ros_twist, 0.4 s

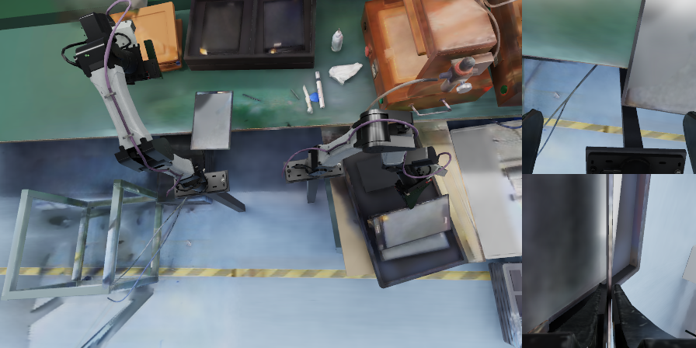R -164 -526 151, -70 -41 -59, -59 -13 80, 3. L 277 263 501, 48 2 -88, 2 -100 -1, 87. Camera -266 -146 1281, 24 11 -96, -10 -98 -14

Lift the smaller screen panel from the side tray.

right_twist: {linear: {x: -0.001, y: 0.000, z: 0.001}, angular: {x: 0.00, y: 0.00, z: 0.01}}
right_gripper: {position: 0.000}
left_twist: {linear: {x: 0.000, y: 0.000, z: 0.000}, angular: {x: 0.00, y: 0.00, z: 0.00}}
left_gripper: {position: 0.087}
